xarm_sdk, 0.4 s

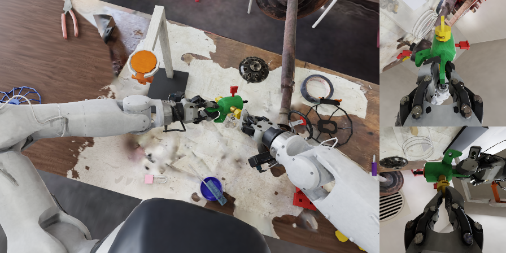R 444 -99 220, 53 60 -60, -53 78 32, 4. L 463 -12 183, 42 -88 -24, 69 13 71, 9. Camera 203 4 833, 27 7 -96, 26 -97 0
right.set_servo_cartesian([444.0, -98.6, 220.1, 152.1, 47.3, -167.1])
right.set_gripper_position(30)
left.set_servo_cartesian([463.5, -12.0, 182.9, 108.7, 41.0, 38.1])
left.set_gripper_position(61)

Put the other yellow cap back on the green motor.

right.set_servo_cartesian([449.0, -99.7, 217.7, 151.3, 47.5, -168.9])
right.set_gripper_position(0)
left.set_servo_cartesian([463.6, -11.9, 183.1, 108.6, 41.0, 38.0])
left.set_gripper_position(0)
